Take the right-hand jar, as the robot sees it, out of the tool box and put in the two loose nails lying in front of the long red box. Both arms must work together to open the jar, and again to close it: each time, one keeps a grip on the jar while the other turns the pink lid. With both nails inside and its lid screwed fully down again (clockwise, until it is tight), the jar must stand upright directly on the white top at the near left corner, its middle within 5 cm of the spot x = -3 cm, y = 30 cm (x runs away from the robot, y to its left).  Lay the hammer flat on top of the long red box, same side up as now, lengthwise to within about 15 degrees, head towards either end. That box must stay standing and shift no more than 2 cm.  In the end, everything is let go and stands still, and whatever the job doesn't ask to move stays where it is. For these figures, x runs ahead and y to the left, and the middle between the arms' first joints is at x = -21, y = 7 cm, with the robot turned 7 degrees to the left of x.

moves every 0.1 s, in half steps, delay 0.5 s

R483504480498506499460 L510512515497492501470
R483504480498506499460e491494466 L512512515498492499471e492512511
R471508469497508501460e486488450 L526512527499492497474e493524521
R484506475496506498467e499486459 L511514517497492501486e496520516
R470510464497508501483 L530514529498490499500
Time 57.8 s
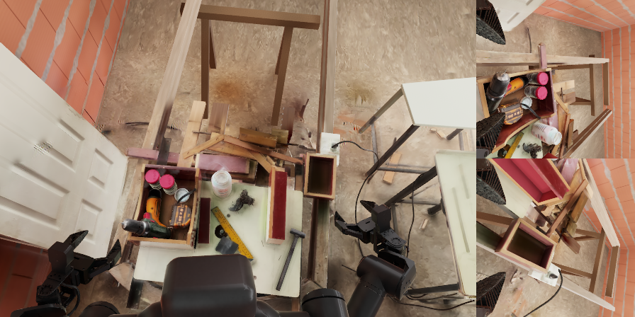C567 R596798329468559574592501539095e563754212 L405766297524558578596496474095e414727168

R480508474497506501492e492486460 L517512523497492501500e503530524
R468512463496510500500e482480448 L534512534499490497500
R465510454495514497500 L528524537496482498500
R449514443495514502500 L545526548496482495500
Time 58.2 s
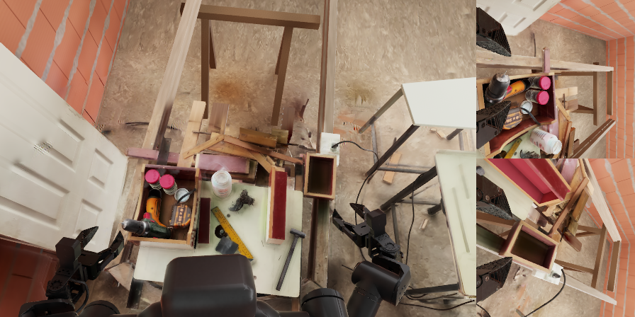C567 R592799325473560575594501533051e560752206 L408769301518560578598495481066e414731171

R449514442495516502500e480454422 L542528554496480498500
R450514440494516499500e498444418 L543526555496480498500
R450520435492514498500 L545530551496480495500
R445522437493516501500 L546530554496480495500e540540571
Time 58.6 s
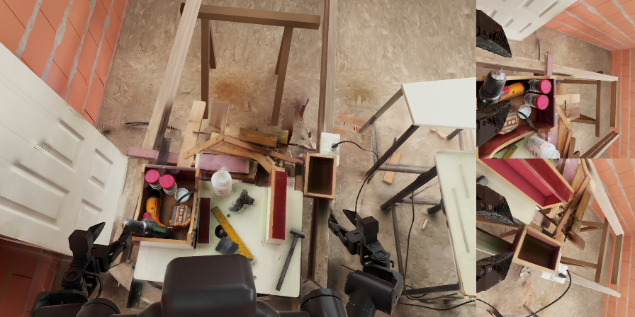C567 R586800318480562576597500526043e557748196 L411775306508563577600496493066e417739178

R447522442495518502500e498442440 L545532551495480497500e524532565
R446526444495518502500e502444449 L541532551494480499500
R445532446493520501500 L543534552495480497500
R445532450495518502500 L541534551495480497500
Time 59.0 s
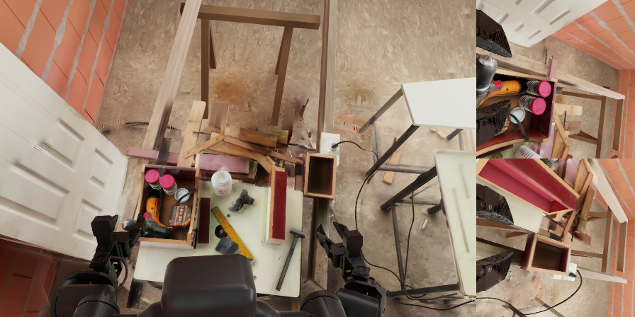C567 R579802309489563577599500515043e553742184 L416780314497566575600496507066e423750190

R446534460496520503500e496472478 L540536548494480499500
R450544462495524502500e500482487 L543538552494478499500
R452542468496520503500 L543534548495480497500
R454540476498520504500 L542532545495484497500
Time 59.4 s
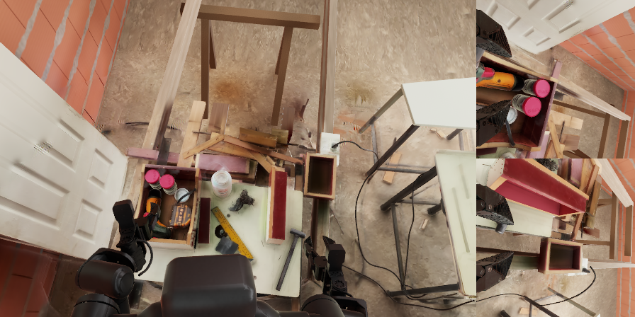C567 R568807298502566575600499498043e551731172 L424788325484570570596496526066e430756205

R464538479497520501500e499506506 L535528541494484499500e497506562
R463532485499516502500e505510507 L530524536496486500500e495504556
R471524491499510502500 L523518530497490501500
R480518494499506502500 L517512520497494501500
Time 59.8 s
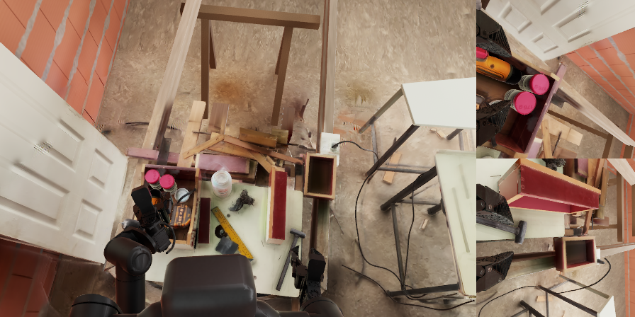C567 R559814291513567573598500482043e549727169 L431796334473573563591497542066e431759217

R488512498500508500500 L514508516498494499500e490500528
R487512495500508500500e528510510 L512508515498494499500e481500528
R486512497502506501500e539510512 L509508514497496501500
R488510498500502500500 L508506511
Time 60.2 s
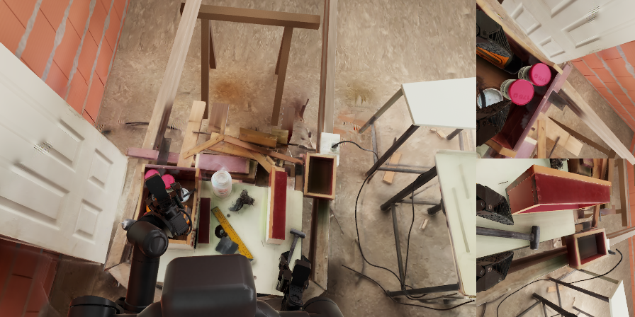C567 R553820287522568569595500470043e548728170 L436801341467575557586498552066e431760227

R490508497500504500500 L509506509500496500500e483498520
R492506498e527510512 L507506508e474498523
R492508498500504500500e540510514 L506506510499498502500
R490508502500502500500 L507504508
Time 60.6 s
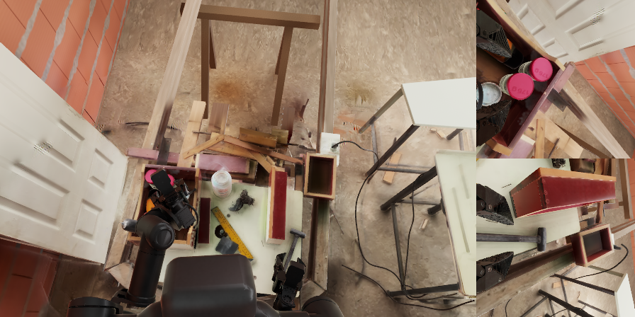C567 R551822286526568568593500464043e549730171 L438803344465576554583499556066e430760232

R492504502 L508502506497498501500e484496521
R497502501e524506510 L503500504e480498517
Re525504509 L497498505
hold
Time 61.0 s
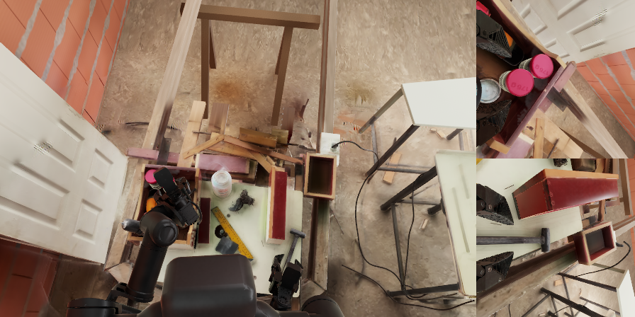C567 R550824285529568567592500461043e553731173 L439805345463576553582499558066e428760235

hold
hold
hold
hold
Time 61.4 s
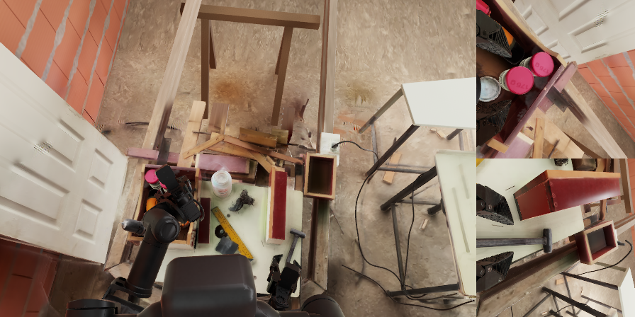C567 R549825285529568567592500460043e556732174 L440805346463577552581500559066e426760238

R510520507 L493520512
R519542512 L486540527
R522542518e533526536 L482542529
R517532523e542526540 L482534525e473494524
R514526530 L483530523e468492526
R511524531 L483530523
R506514519500498500460e517514523 L493518514502500501474
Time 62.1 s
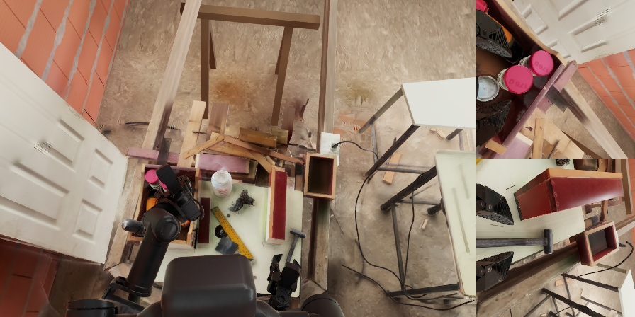C567 R550828286529568567592500461043e558733176 L439808348463577552581500558066e426759239

R504504509500498500460e516504513 L498506504500500500474
R501500503501498498468 L503500499501500498479
R500500500500500500482 L502500501500500500486
R500500500500500500482 L502500501500500500486
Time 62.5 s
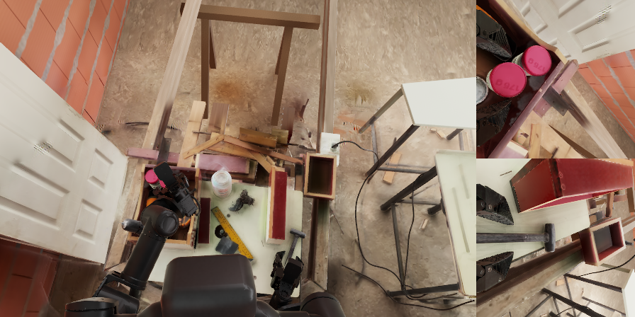C567 R553835290529568567592500461043e563738183 L435816353463577552581500559066e422758244

R500500500500500500482 L502500501500502500486
R504478500 L504478497
R512456499 L505456496
R516438504 L501440494501508498490e466494500
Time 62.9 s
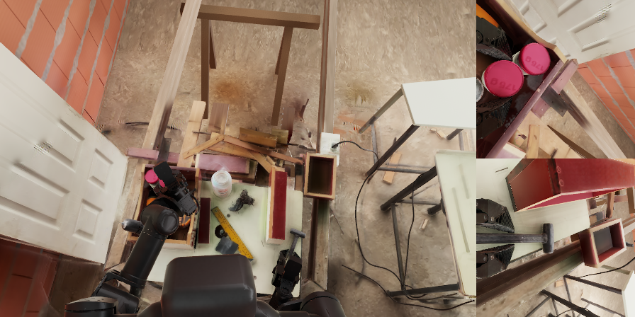C567 R554836292529568567592500461019e564739184 L435816354462577552581500559055e422758245

R514436507e542474493 L500438491501514498490e454492498
R512420511e544472494 L495426488503522504490
R511406517 L504418484502530501490
R512398520 L496414482502532501490
R513398518 L493414483504532502490
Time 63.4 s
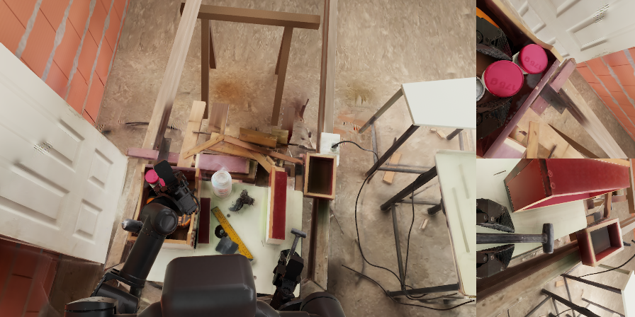C567 R554831291528569567592500461019e567737183 L436811353464577552582500557055e420758244

R510412515 L494426486504526502490
R510426515e507484490 L495440488502520501490e478492502
R507458508e498492492 L496466495502510501490e497498501
R506482506 L494484503
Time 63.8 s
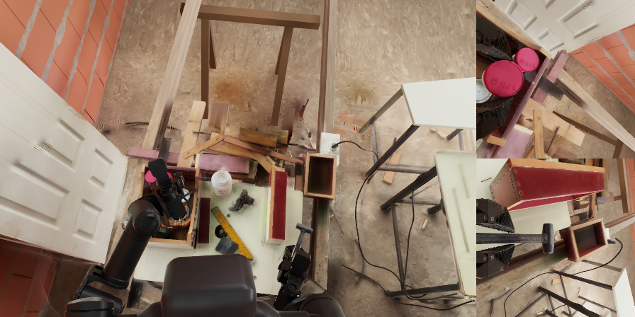C567 R557815293528569566592500461019e574732181 L438797350475578558591499541055e410756244

R502496501
R502496501
R502496501
R501496503
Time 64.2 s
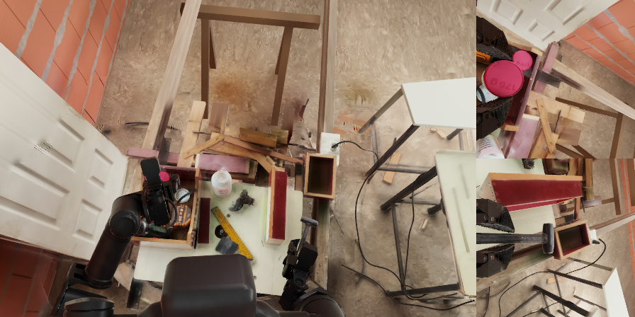C567 R558800295528569567592500462019e578728180 L437784346485577562597500524055e402753243

R501496503
R501496503
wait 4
R488500527500494500490 L501500476500510500490
R476500553500490500490 L500502453500520500490
R473496572502486501490 L494504438499524502490
R471496575502486501490 L494504434499524502490
R471494575503486499490 L497504433500524500490
R482494551503490499490 L498506456499516502490
R481496549503490499490 L496506457499516502490
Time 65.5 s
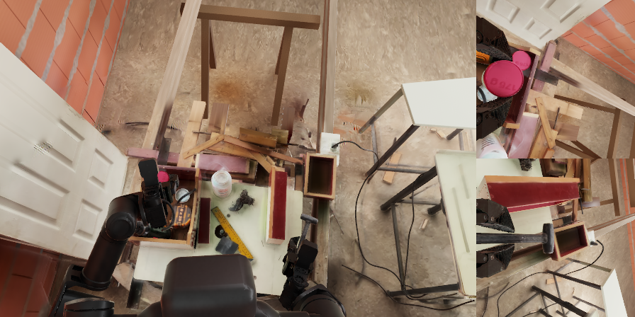C567 R556799300526569567593500464019e578731183 L438782342490576564599499517055e398752240

R475502557500488500490e489534551 L498502444500522500490
R467496571502486501490e487540563 L494504431499524502490
R480494551502492501490 L495506454499514502490
R479496548502490501490 L497506451497516501490
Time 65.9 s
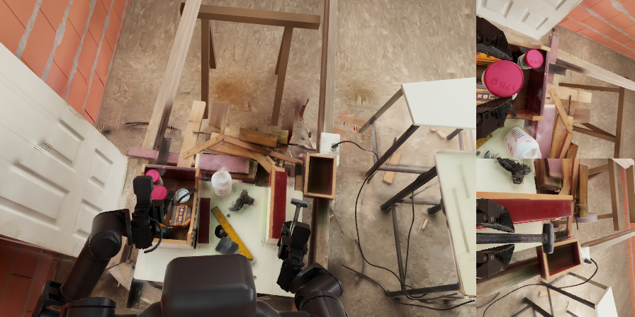C567 R551798313520568570596500472019e578740195 L437783331499577564600500502055e388747229

R472502558500488500490 L500504436497524501490
R470498566502486501490 L494504431498526504490e466446437
R478500554502490501490 L497504428499526502490e469438430
R485508537500492500490 L497506424499526502490
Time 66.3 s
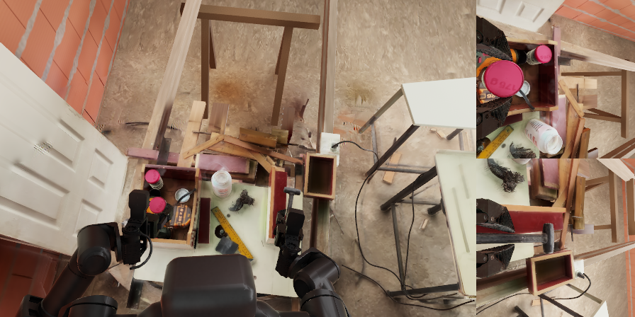C567 R547798323515568571598500480019e577745205 L437783321508576564599499488055e380740220

R486512527500494500490 L496508426497524501490
R491516518 L498510422497526501490
R495522509 L497510419497528501490
R494522503 L500514423495524502490
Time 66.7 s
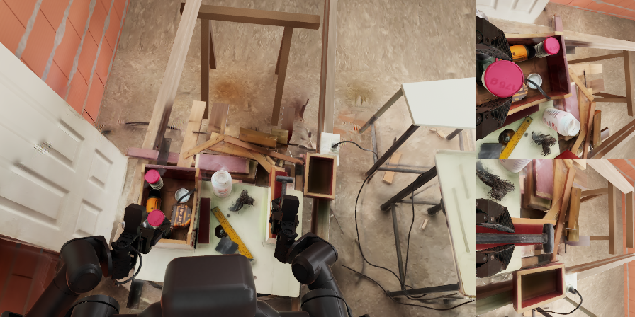C567 R542799334509568572599500488019e577749214 L438782309520576562595499469055e374730209

R495524502 L499530429495524502490
R496524500 L503546434497528501490
R496524498 L501554435496524500490
R496514498499498502527 L502566449494518499490
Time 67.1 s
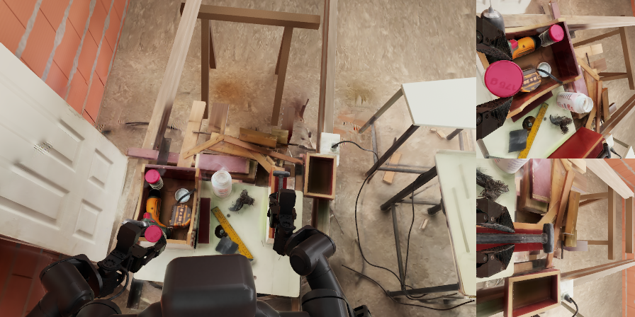C567 R541802338508568573599499490019e576750218 L438783297530575558589500454055e370717197

R497508496499498502527 L502576467494514499490e476496541
R499504497499498502523e493502496 L502578479496514500490e475510552
R498508495497498501510e493502496 L499552488499510502490
R499508493 L502552492500508500490
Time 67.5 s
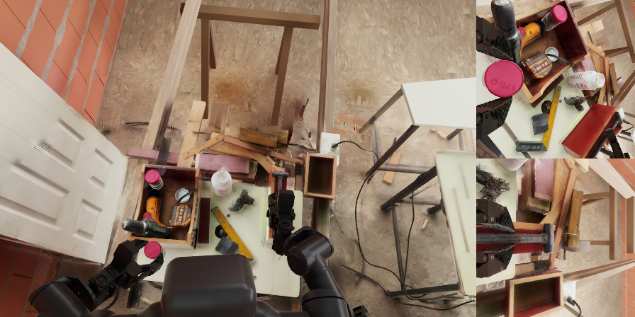C567 R540806338508568573600499490019e576750218 L438789285541575551577502436055e367703191

R497508494 L506564494500510500490
R500506496 L498554495497508501490
R498490490499504506500 L500536500
R498474487500506513500 L503532499500504500490
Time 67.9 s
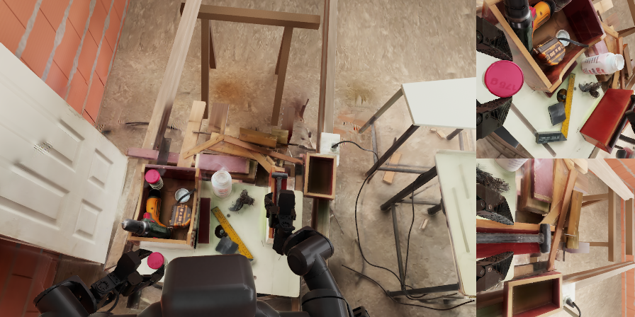C567 R540806339507567574600500491045e575751218 L438802280545577546571500430055e364702197

R495460484499508522500 L502536496
R496456478498510526500 L501534498
R490464468499512527530 L500520500500502500529
R481476458499512527530 L503508499500502500529
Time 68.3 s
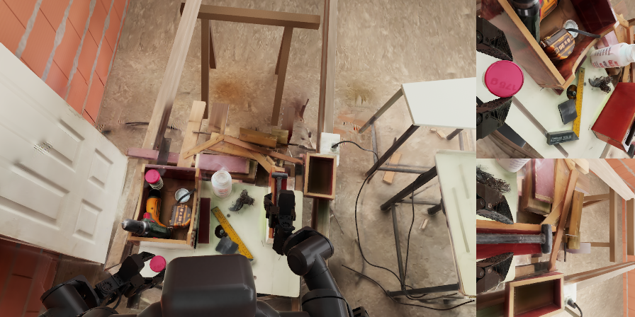C567 R540806338506568573600501491045e575751217 L439811279547577544568500427055e363706202

R469492447498512530523 L502502501501500498524
R468496445498512530509 L501502498500500500511
R466500441496512529500 L501510498504500493500
R466500441497512528500 L504516500509502487500
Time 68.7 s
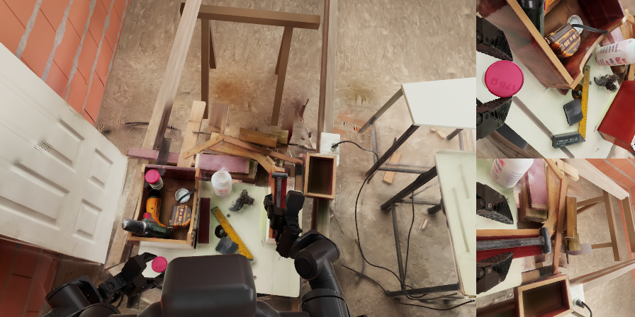C567 R538797334499569572597519484052e573749210 L439818279547577543567500426057e364710203

R466500441498512529500e499464438 L501530498514500482500
R467502439498512530500e509458441 L504532502517498480500
R463504437497508528500 L502538501518498478500
R466502444496508525500 L503534504517500480500
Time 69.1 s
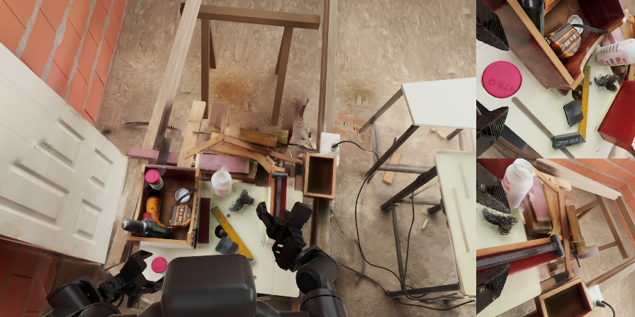C567 R532796323490569572589539476075e569746198 L440817280550574544567500425083e366712202

R478502461498506517500 L499526502511498488500
R484500471499506515500e517474480 L500520504510498489500
R483498473499506515500e525476486 L503516504511500488500
R480502469498502512500 L501520503510500489500
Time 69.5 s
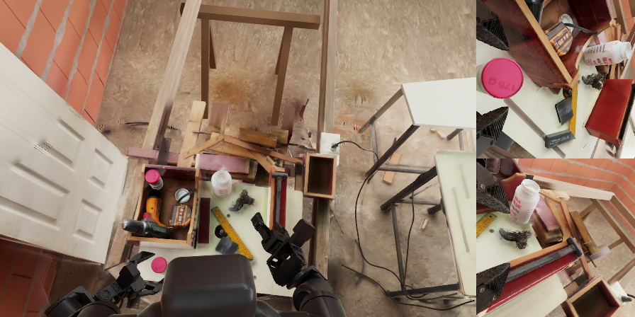C567 R525795313482566573577556469075e567740187 L441822280560560553566499425083e371719197

R484502475499502511500 L501516503508500493500
R492500485499502506500 L502512501505500496500
R493500487499502506500e516490499 L502510501503500495500
R493498492501502507500e520490501 L502508501503500495500
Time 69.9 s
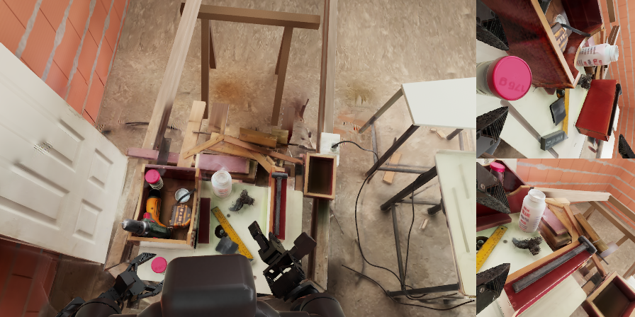C567 R521794306477564574567565465075e567735180 L441826281565549558567499426083e378728195

R490500488500500504500 L502508501505500496500
R492500489500502504500 L502506501505500496500
R493498492 L503508499503500495500
R493498492500502504500e510492498 L504508500503500495500
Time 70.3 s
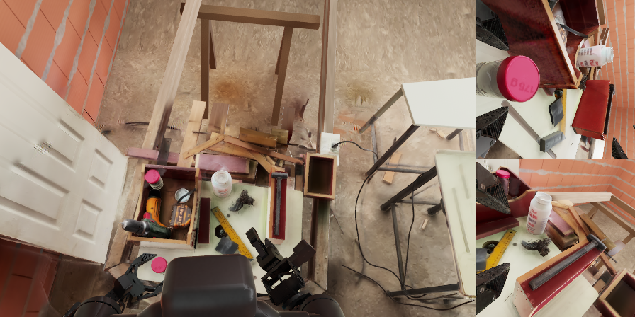C567 R519794303475563574563569463075e568732178 L441828281567543560567500425083e383734196

R496498495e514494503 L502506501
R496500495
hold
hold
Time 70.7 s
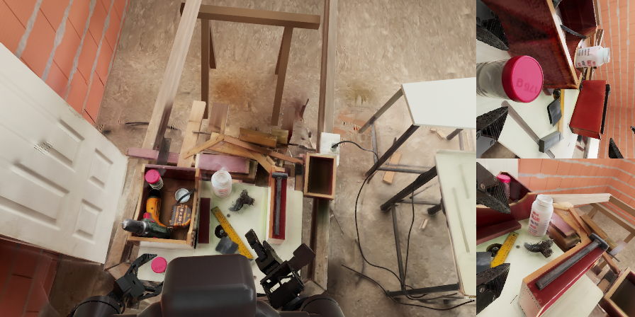C567 R517795301474562574560570462075e570730178 L441829282569539562567500426083e386737197

hold
hold
L503500499500502500460
L501500498500502500460
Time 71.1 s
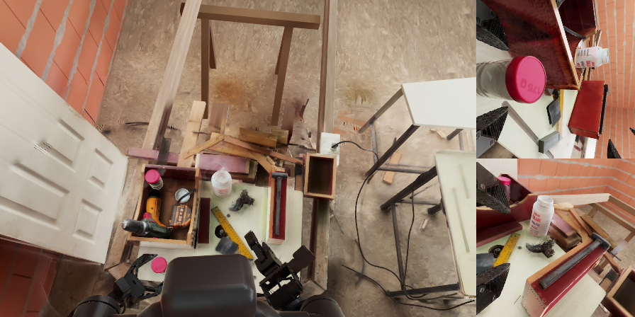C567 R517794300473562574559571462075e571729178 L441830282569538562567499426083e387738198

L500500500502500501460
L500500500500500500469
L500500500500500500481
L500500500500500500481
L500500500500500500481
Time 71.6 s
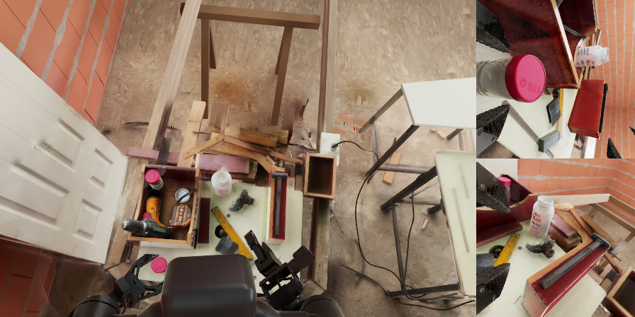C567 R517794300473562574559571462075e571729178 L442830282569538562567499425061e387739198

R496500500495504509500 L505476498
R491502500491508513500 L510454498
R488504501487514520500 L529448497506500506490
R484502501484518526500 L549454497512500511490
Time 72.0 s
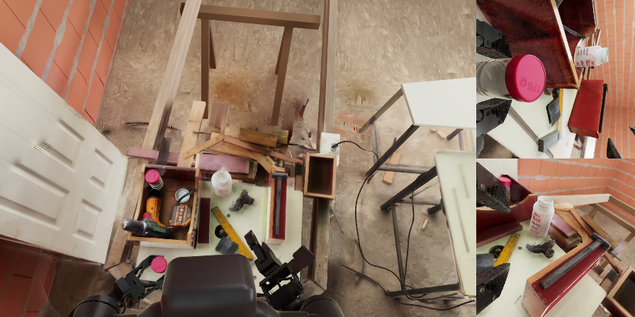C567 R517794300473562574559571462075e571730177 L442830282569537562567499426049e387737197

R486502501485516524500e494510506 L566464494515502510490
R487500502489514521500e505510512 L568474495517502511490
R487502500489510517500 L564480498515500510490
R487502500488510519500 L567480497515500510490
R487500502487512520500 L571482499516500513490
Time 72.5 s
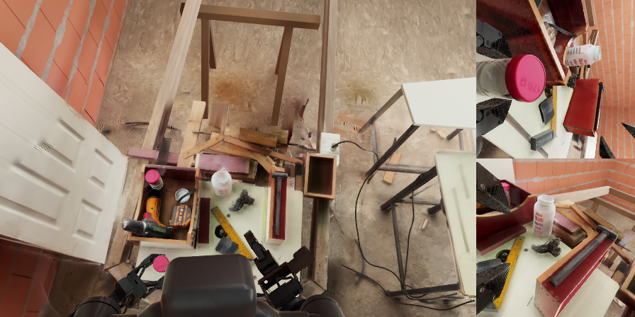C567 R514795299470565570544574450075e569731177 L448822282567538563566506425050e384733194

R489502503489512517500 L569482498515500510490e544512472
R489500503490514519500e506508510 L568482509517500511490e548518478
R486502501486514522500e511508513 L563484522518498514490
R483502498489508517500 L557482525517498511490
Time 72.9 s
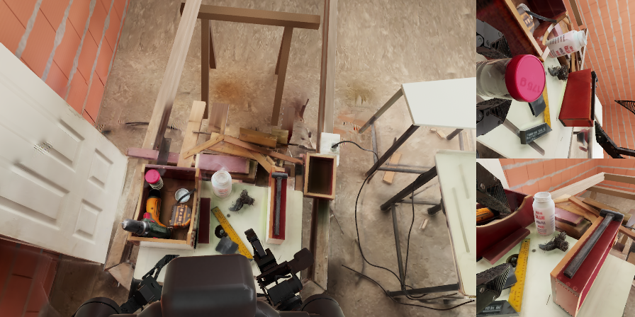C567 R511796299467566567528575440075e568732178 L460818281565537567564522426050e389734189

R486500501491510518500 L549486540517500511490
R487502500487514520500 L547492552519500515490
R490502502488512519500e508508511 L541488556519500512490
R489500503489512517500e517508516 L533494558517500511490
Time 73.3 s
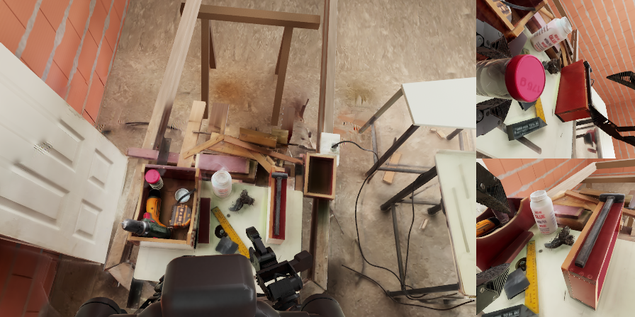C567 R509797298463567564511572431075e566734179 L474816282561536571560537429050e397737185

R484498501491510518500 L526500566518500514490
R481496501490510519500 L525498568517500511490
R487498502490510519500 L524498565515500510490
R490500502492510516500e508506511 L521500559515500510490
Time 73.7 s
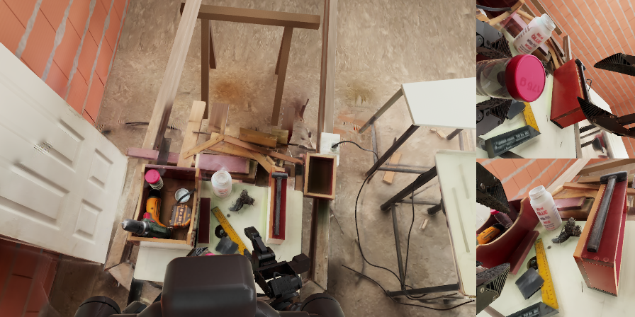C567 R506797298460568562495566425075e564735180 L484814291558532575555551435050e404742188

R495502502492510511500e518506514 L519496551513500509490
R488498501494504511500 L514498541510500507490
R491494504498502508500 L511498526505500503490e498510526
R496496503497502505500 L508500520505500503490e493508526
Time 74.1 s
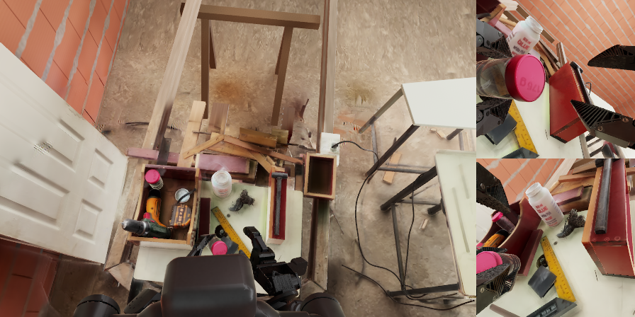C567 R503797298455567559481558421075e565736181 L488815303555530578549564441050e410748194

R496498503497504505500e512504511 L509500518504502505490
R496498503497504505500e517504511 L508500520504502505490
R495496502 L507500517
R496496503499500502500 L507500513504500502490
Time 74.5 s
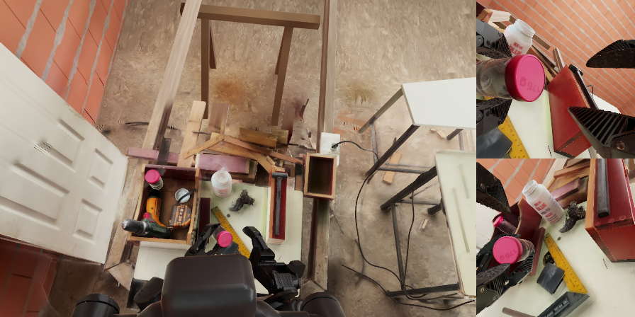C567 R502798297453566558473552419075e567737182 L491814312554527580546570446050e413752200

R496496503498502504500 L506498510
R495496502 L506498510504500502490e492504519
R496498503500502504500e513502509 L505500512e490504519
R496498503e517502511 L506500510
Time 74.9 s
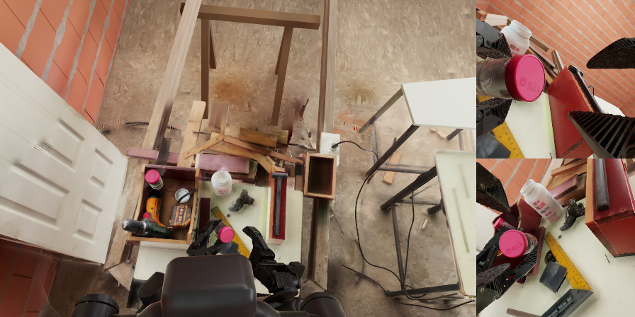C567 R502798297452566558470549419075e568737183 L492815315554526580544573447050e412754203

L503500506
R497496501
hold
hold
